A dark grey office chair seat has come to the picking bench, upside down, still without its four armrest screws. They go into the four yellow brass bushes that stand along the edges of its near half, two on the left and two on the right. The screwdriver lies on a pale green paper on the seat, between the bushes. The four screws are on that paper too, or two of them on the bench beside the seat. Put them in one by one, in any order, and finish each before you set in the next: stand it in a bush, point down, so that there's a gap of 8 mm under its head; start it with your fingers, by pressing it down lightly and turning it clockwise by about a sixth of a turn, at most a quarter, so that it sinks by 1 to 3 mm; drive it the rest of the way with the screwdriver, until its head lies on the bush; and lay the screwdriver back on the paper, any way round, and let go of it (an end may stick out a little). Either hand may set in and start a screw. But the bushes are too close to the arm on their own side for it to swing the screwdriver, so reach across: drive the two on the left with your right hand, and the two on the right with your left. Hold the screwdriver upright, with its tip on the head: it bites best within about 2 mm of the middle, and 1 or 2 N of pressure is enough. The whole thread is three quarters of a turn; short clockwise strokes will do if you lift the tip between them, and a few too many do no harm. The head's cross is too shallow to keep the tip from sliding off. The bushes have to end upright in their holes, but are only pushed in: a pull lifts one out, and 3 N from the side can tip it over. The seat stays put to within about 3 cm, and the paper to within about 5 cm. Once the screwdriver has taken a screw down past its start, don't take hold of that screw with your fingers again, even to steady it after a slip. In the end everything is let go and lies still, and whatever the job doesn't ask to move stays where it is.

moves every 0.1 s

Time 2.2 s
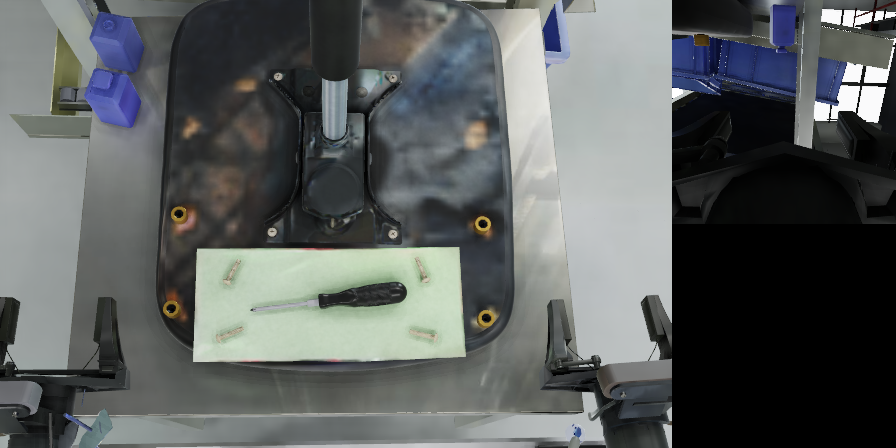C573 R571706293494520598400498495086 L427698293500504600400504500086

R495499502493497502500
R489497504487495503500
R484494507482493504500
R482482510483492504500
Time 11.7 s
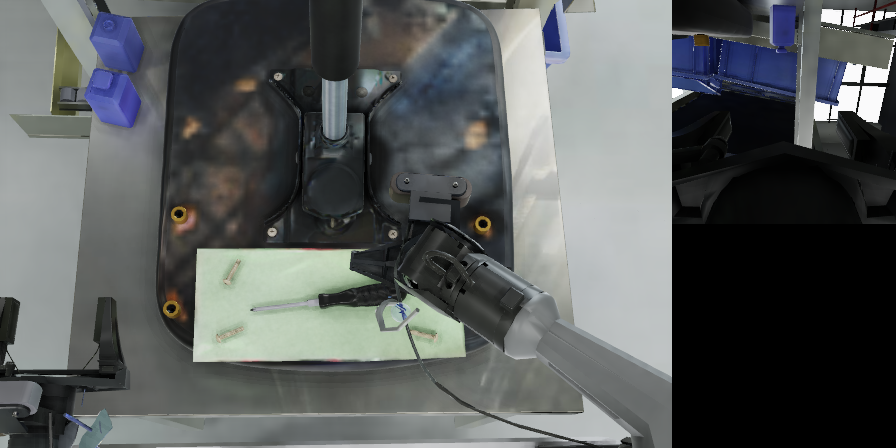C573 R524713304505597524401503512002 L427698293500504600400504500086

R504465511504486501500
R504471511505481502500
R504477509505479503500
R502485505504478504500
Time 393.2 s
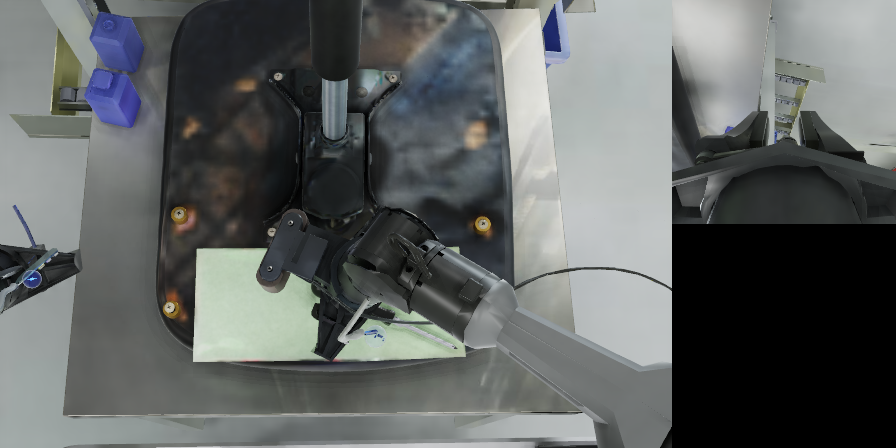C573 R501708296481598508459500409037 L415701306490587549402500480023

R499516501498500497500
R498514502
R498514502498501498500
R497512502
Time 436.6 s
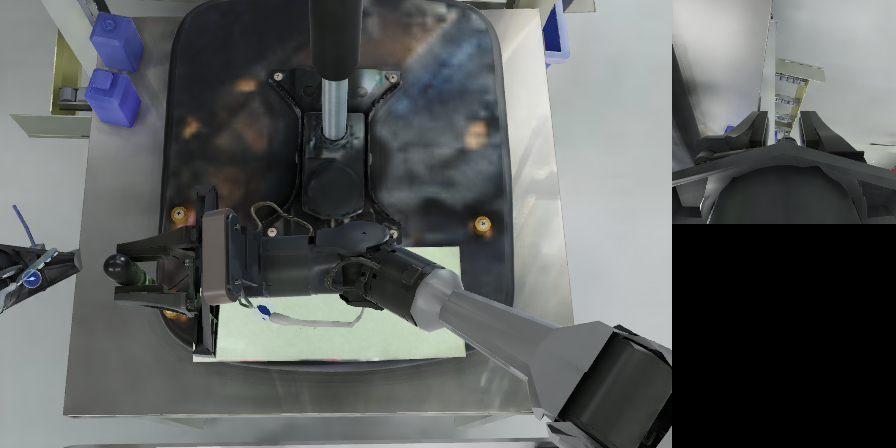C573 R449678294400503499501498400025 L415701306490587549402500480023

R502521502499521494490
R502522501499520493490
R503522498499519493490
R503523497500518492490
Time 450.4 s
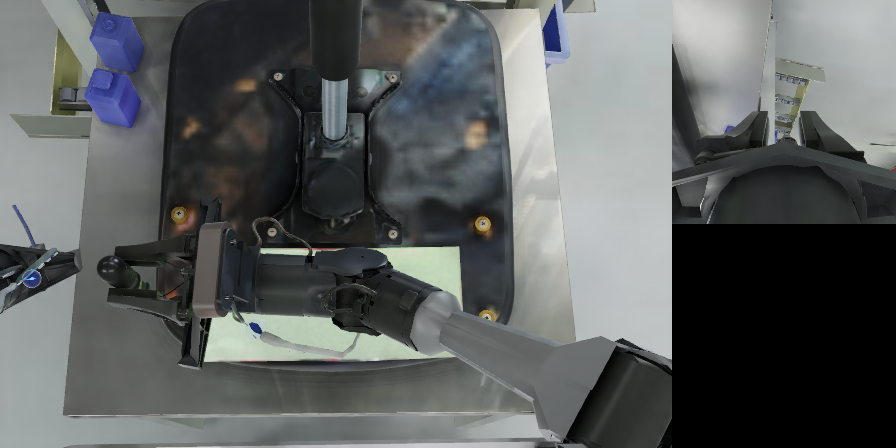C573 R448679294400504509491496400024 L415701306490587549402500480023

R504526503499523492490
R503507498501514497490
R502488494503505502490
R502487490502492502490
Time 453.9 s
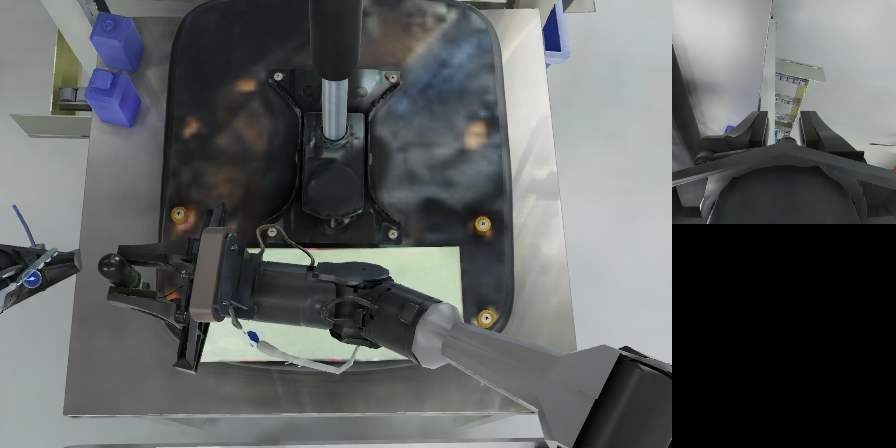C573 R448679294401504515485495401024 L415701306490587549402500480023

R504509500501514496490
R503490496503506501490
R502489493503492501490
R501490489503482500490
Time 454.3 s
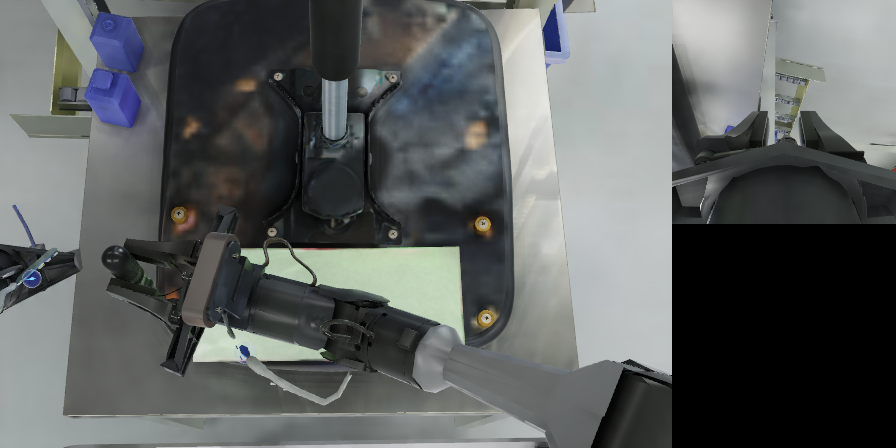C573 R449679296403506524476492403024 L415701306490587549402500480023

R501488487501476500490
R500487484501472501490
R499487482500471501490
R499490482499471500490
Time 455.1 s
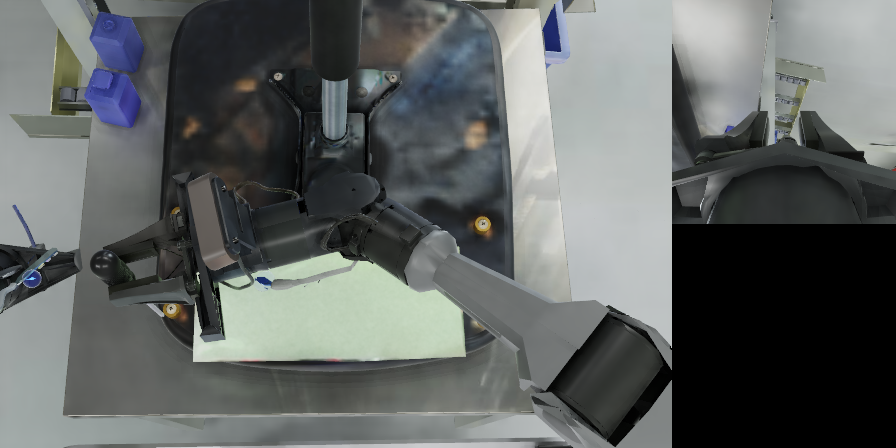C573 R449672292403503474525485404024 L415701306490587549402500480023

R501501496500496499490
hold
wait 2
R500505501503500500490
R501508501506500501490
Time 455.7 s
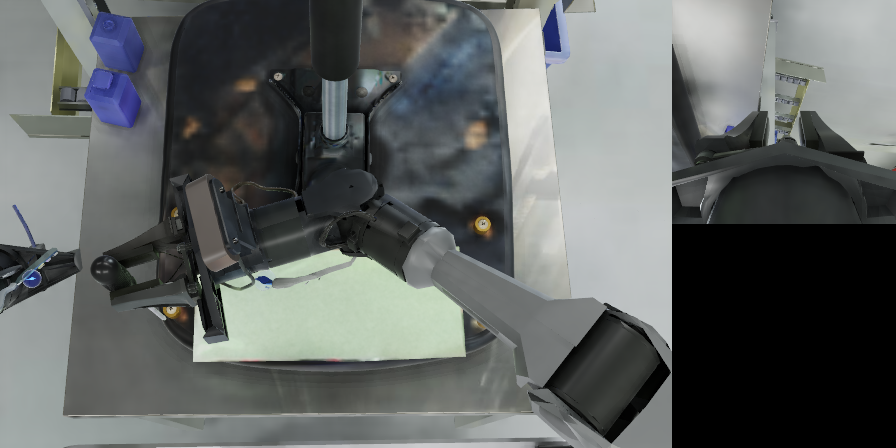C573 R449672291404504472528487405024 L415701306490587549402500480023

R501512501509500502490
R501515501511500502490
R501515501507500502490
R500514501503500501490
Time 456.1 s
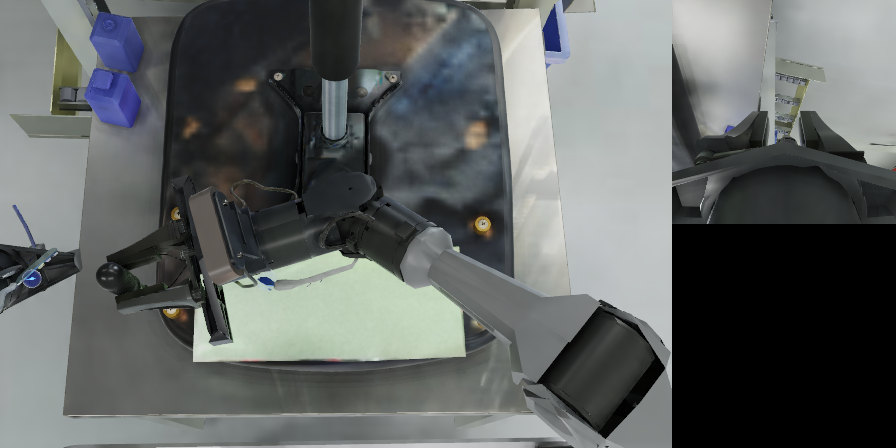C573 R449676291404505471529497404024 L415701306490587549402500480023

R500517501501501499490
R500521502500501497490
R500524504500509495490
R500525506500517494490
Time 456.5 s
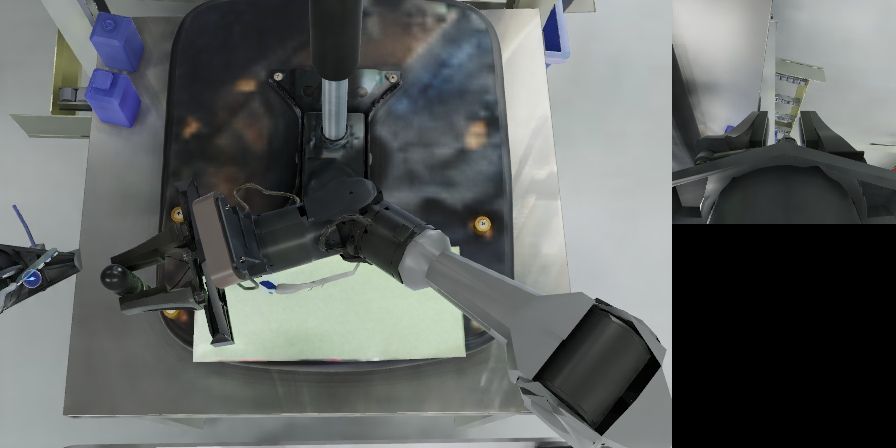C573 R449679292403505475525497403024 L415701306490587549402500480023

R500525507500523494490
R500524508500525493490
R501525508500526493490
R502526507499525492490
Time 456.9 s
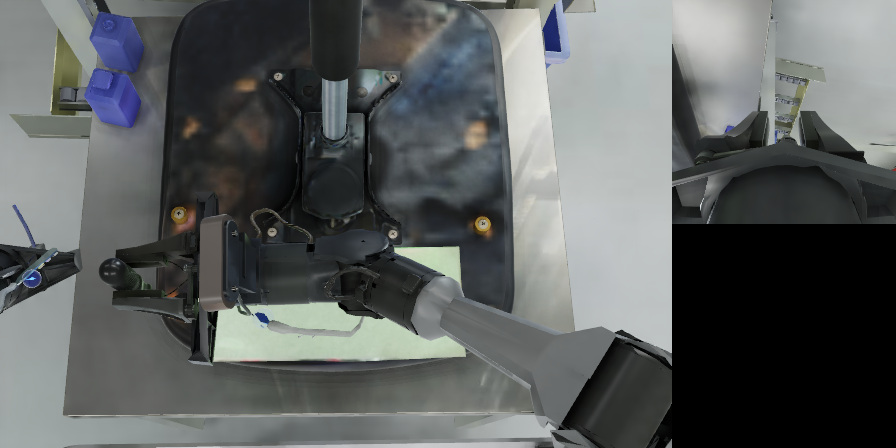C573 R449679293400504501499496400024 L415701306490587549402500480023

R503527505499524492490
R504528504499523491490
R503510499501514496490
R502492495503506501490
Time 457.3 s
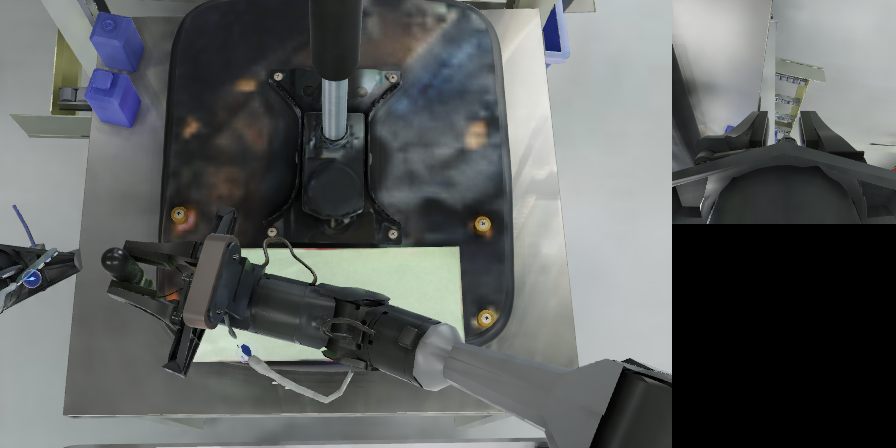C573 R449679296403505525475493403024 L415701306490587549402500480023

R502489492503492501490
R501487489502482500490
R501483486501475500490
R499479484500472501490
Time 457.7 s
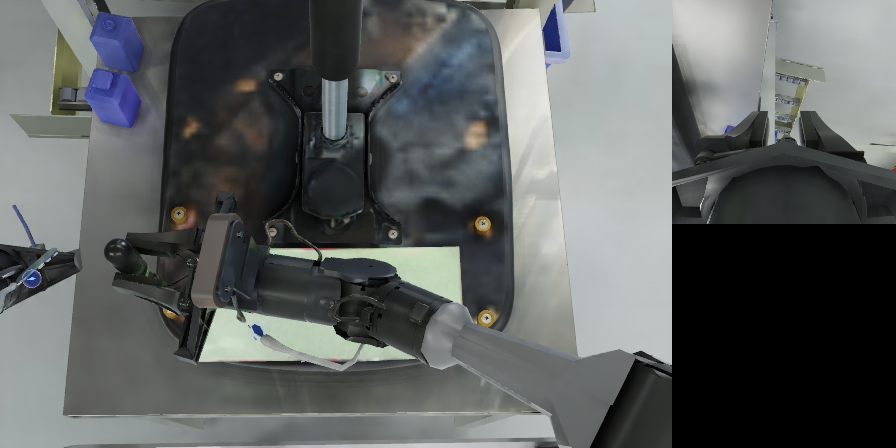C573 R450676297401506513486490401024 L415701306490587549402500480023

R498479481500471501490
R499484481499471500490
R500488483498472499490
R501489486497473498490
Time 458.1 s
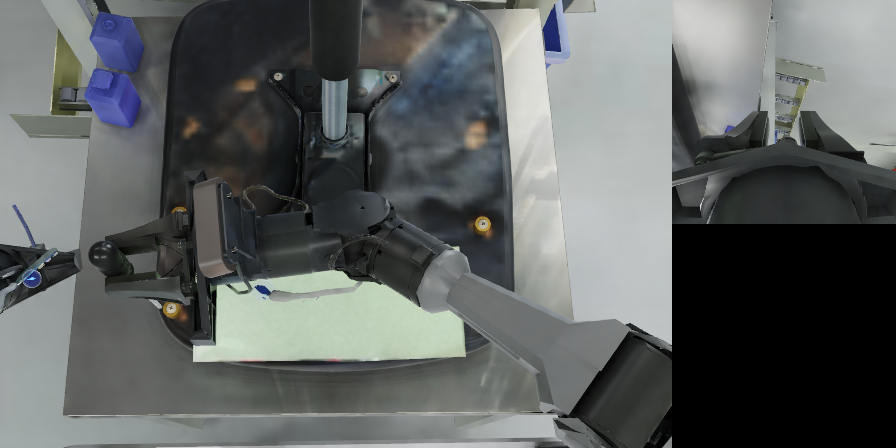C573 R449669293401503484516487402024 L415701306490587549402500480023

R501494490498482498490
R502499493498490498490
R501502497499497499490
hold
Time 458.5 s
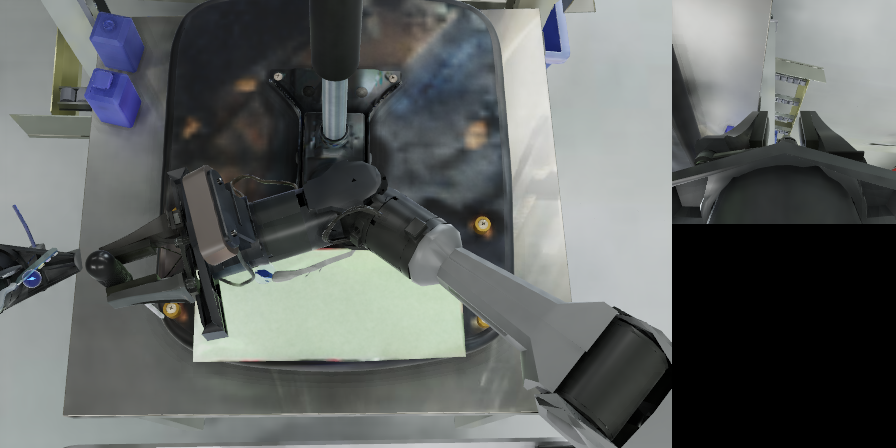C573 R450668291404504471528485405023 L415701306490587549402500480023

R499502502
R499501502
R499501502
R500501502
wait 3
R500506502502501500490
R500511502505501501490
R500517502507500502490
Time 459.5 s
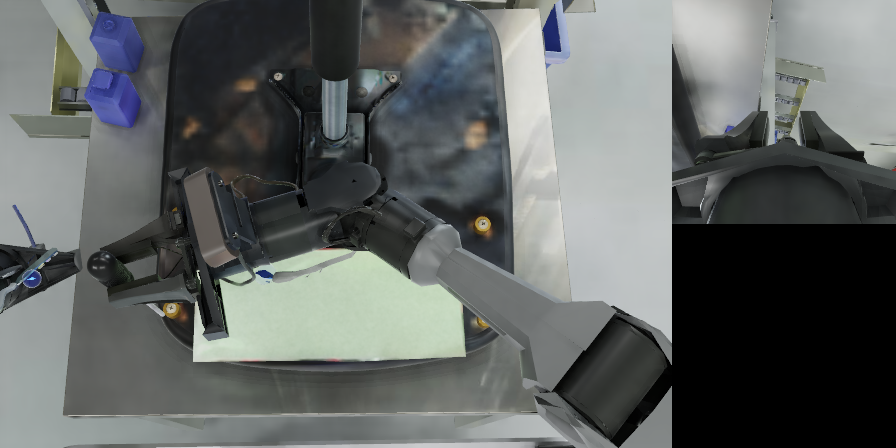C573 R450669291404504471528486405023 L415701306490587549402500480023

R500520502507500502490
R501520501507500502490
R501519499508499502490
R501514498506499502490
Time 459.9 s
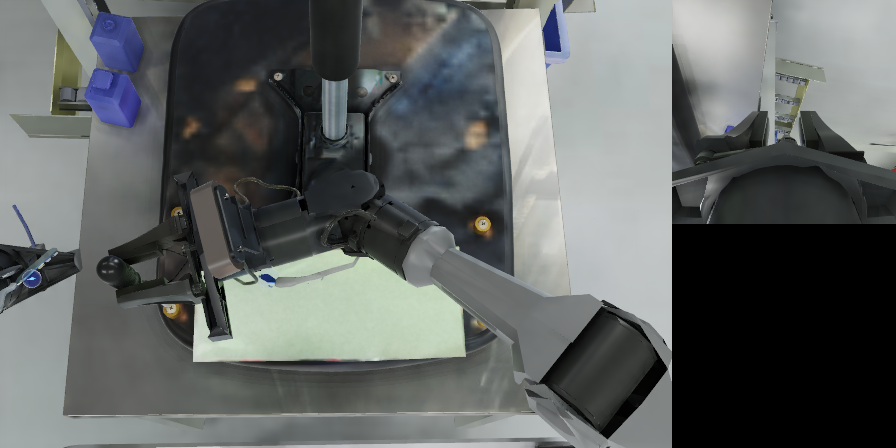C573 R449676293404505473527495404023 L415701306490587549402500480023

R501511497503498502490
R502514497501498500490
R502519496501498498490
R501521498501506496490
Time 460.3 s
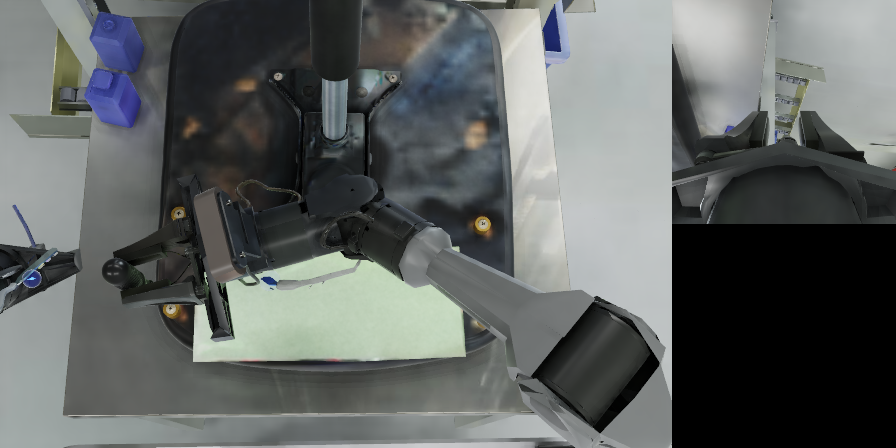C573 R449679293403505474525497403023 L415701306490587549402500480023

R501523500501514495490
R501522501501520494490
R501522502501522494490
R501523502501523493490
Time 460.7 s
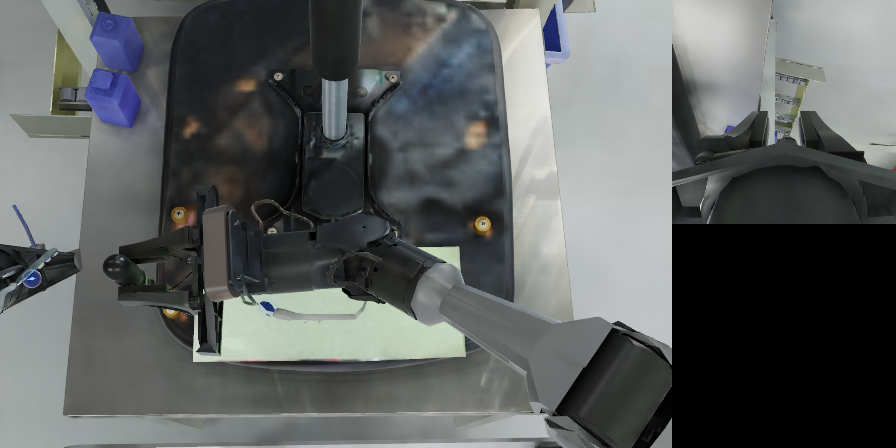C573 R449680294400505496504496400023 L415701306490587549402500480023

R502523501500522493490
R502525500500522493490
R503525498500521492490
R502507494502512497490
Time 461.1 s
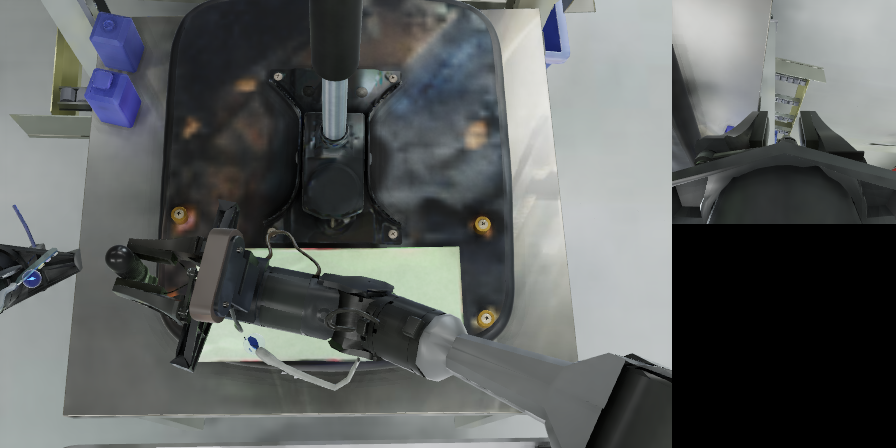C573 R450680296403506523476494403023 L415701306490587549402500480023

R500489491504503502490
R499487488503490502490
R499486485503480501490
R499484483502474502490
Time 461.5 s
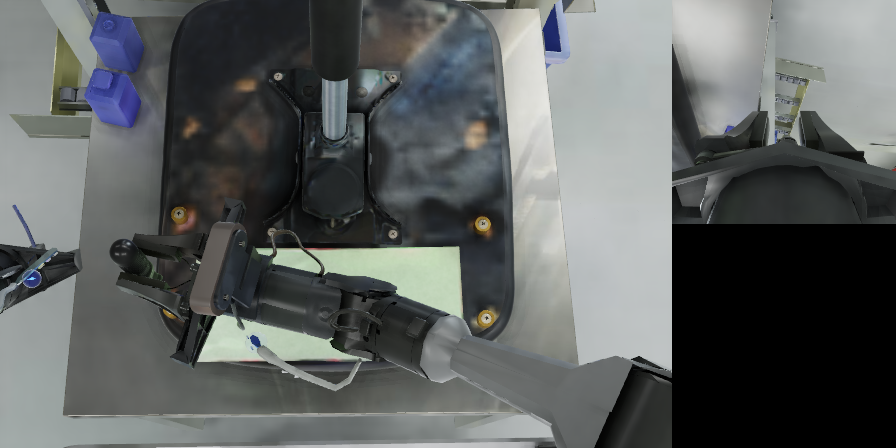C573 R451680297403508524476491403023 L415701306490587549402500480023

R497481481502470503490
R496479478501469503490
R497481477500468502490
R499484478499469501490
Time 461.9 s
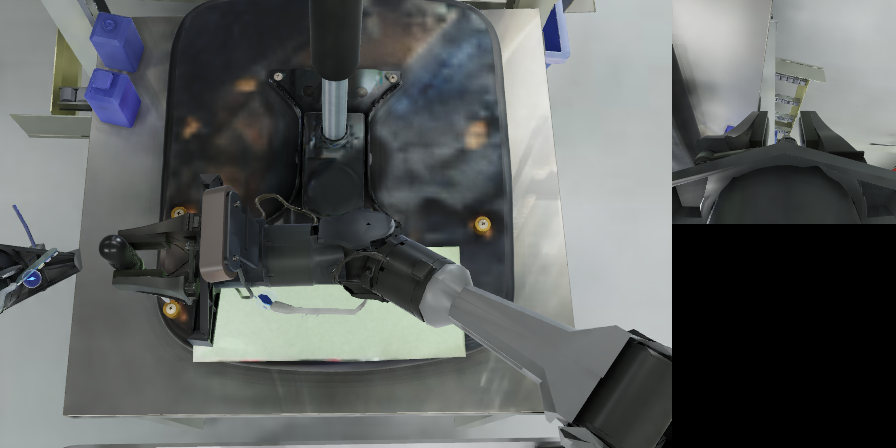C573 R450674296400505494505487401023 L415701306490587549402500480023

R500487479498470500490
R502492483499478500490
R502496486500487500490
R502498490501493500490
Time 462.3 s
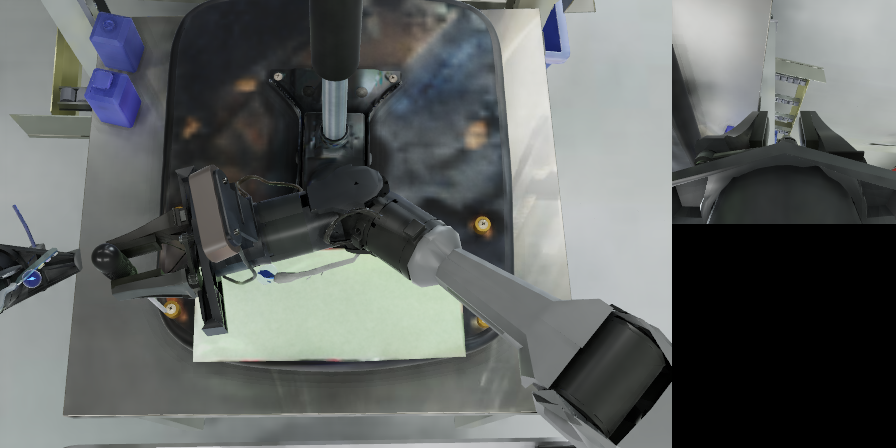C573 R450671293403504475524484404023 L415701306490587549402500480023

R501498493501496500490
R501498494501497500490
R501498495
R501498496
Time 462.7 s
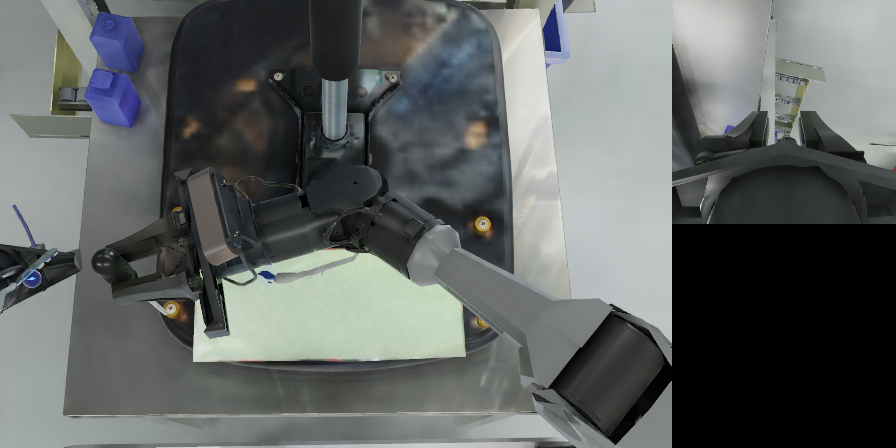C573 R450671292404505473526485405023 L415701306490587549402500480023

R501498497
hold
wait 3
R500494501502503500490
R500488501503505499490
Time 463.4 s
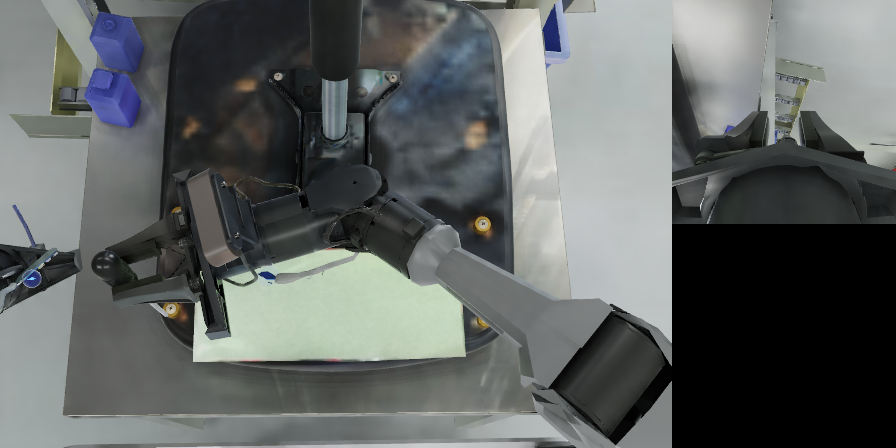C573 R450671292404505473526486405023 L415701306490587549402500480023

R501494500508510497490
R502502499512514496490
R503510498514517495490
R503516498515518494490
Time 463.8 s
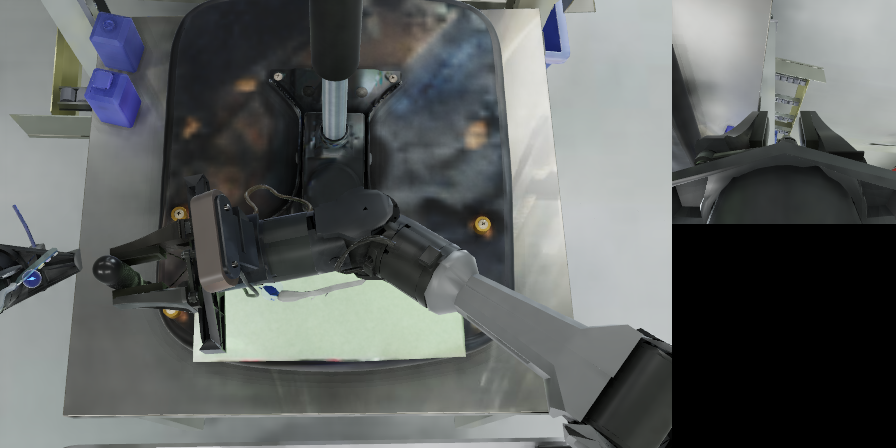C573 R451670291402510484516494401023 L415701306490587549402500480023

R505517498515518493490
R507517498515517492490
R510517498516516490490
R511518498516516489490
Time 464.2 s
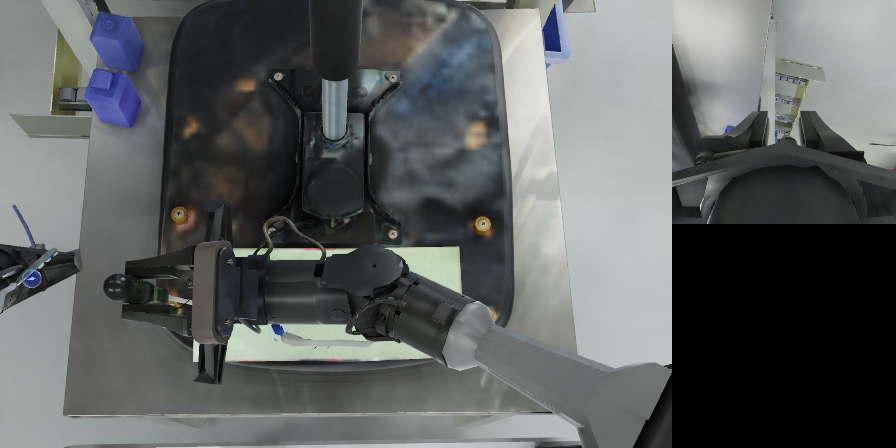C573 R453676289402520506496511401023 L415701306490587549402500480023

R514526499515515485490
R516534501515514482490
R519532501514512480490
R520526500515510479490
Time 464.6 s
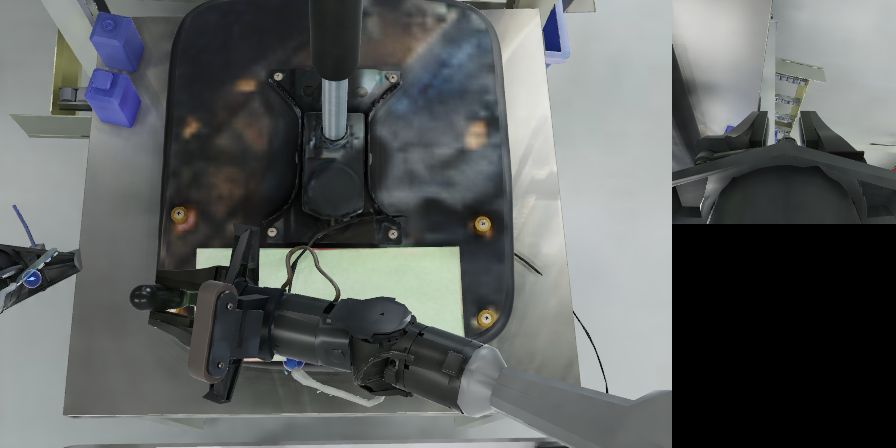C573 R458685290410535526483526405023 L415701306490587549402500480023

R522519499513507479490
R523516498512505479490
R525518500510503476490
R527520501509501474490
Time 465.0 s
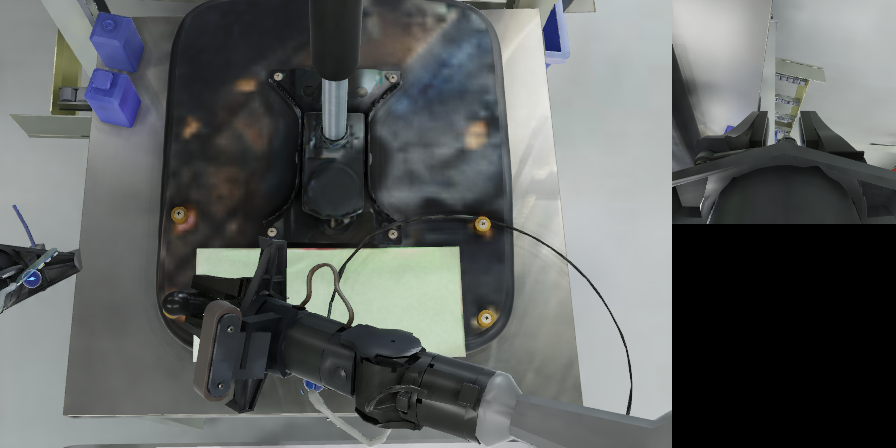C573 R467690290422551537481536409023 L415701306490587549402500480023

R526513500507498475490
R523502500506497479490
R524503502505495479490
R525510504503494477490
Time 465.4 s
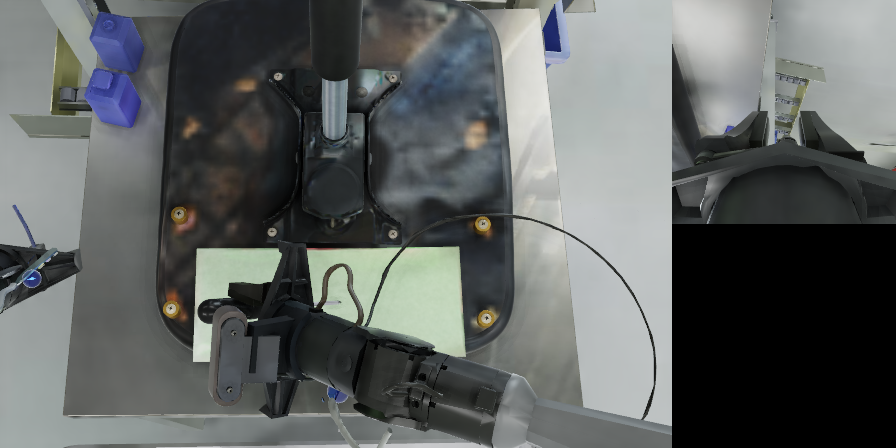C573 R475692289435567536489538408023 L415701306490587549402500480023

R529518506501493475490
R531522508500493475490
R532524508498492475490
R532526508497491474490
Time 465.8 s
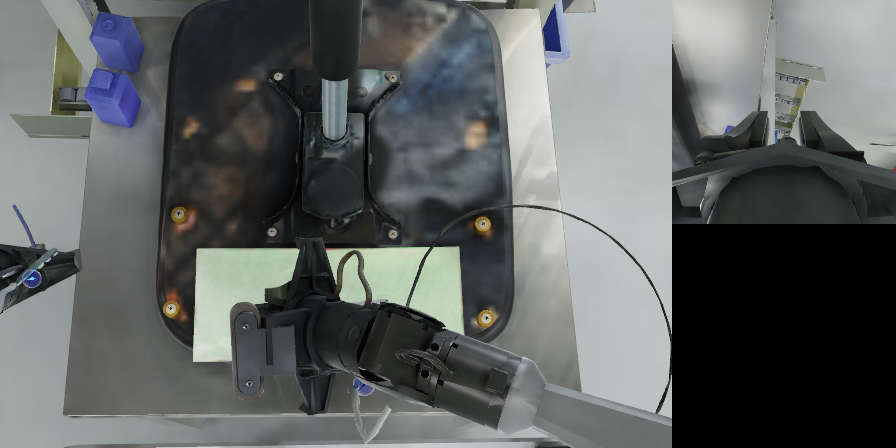C573 R485696288451583526504532405023 L415701306490587549402500480023

R532529506495490474490
R532531505494490474490
R525526505496492479490
R524523504497492481490
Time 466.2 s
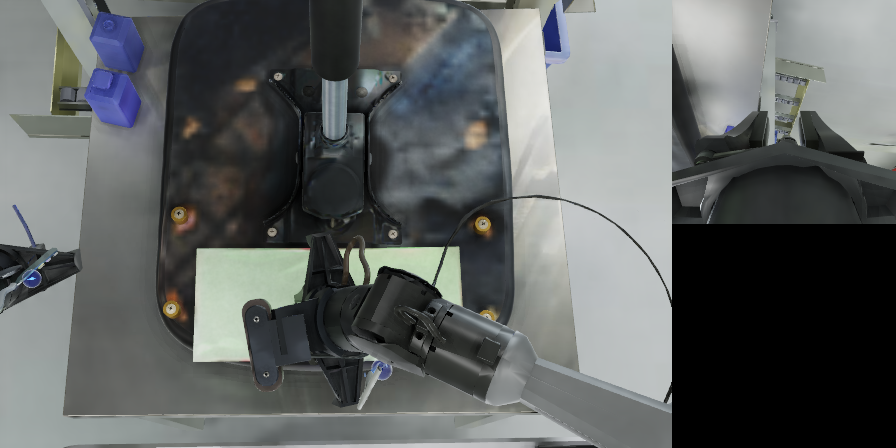C573 R493701288466593515516522404023 L415701306490587549402500480023

R523521503497492482490
R524521502496492482490
R522520503497493483490
R518521503498494486490
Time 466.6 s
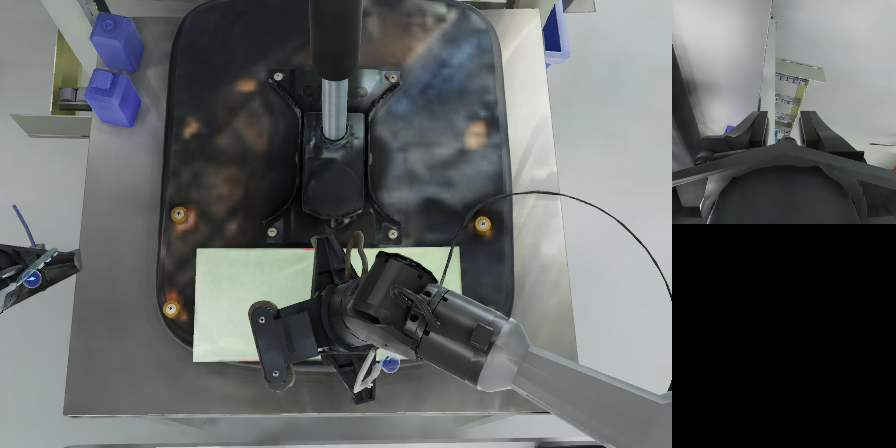C573 R497703287474596509524515404023 L415701306490587549402500480023

R516521504500495488490
R515522504500495489490
R516523503500496488490
R516525503499496488490
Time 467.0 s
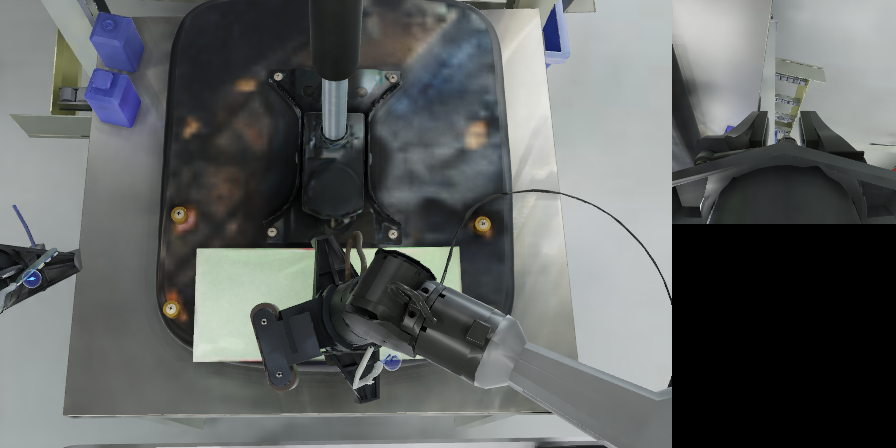C573 R497705287476597507526514404023 L415701306490587549402500480023

R515525503499496488490
R515522503500496489490
R514519503501497490490
R514517504501497490490
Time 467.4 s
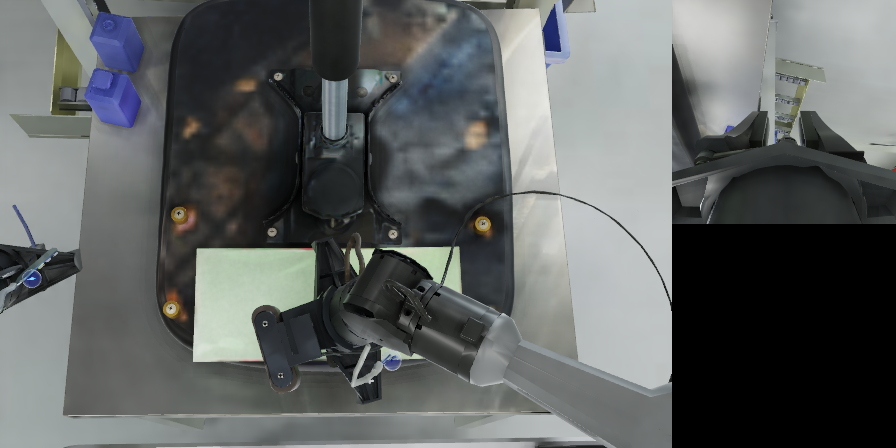C573 R498707287478597506527512405023 L415701306490587549402500480023

R513516504501497491490
R512516504501497491490
R512516504501497491490
R511513504501498492490
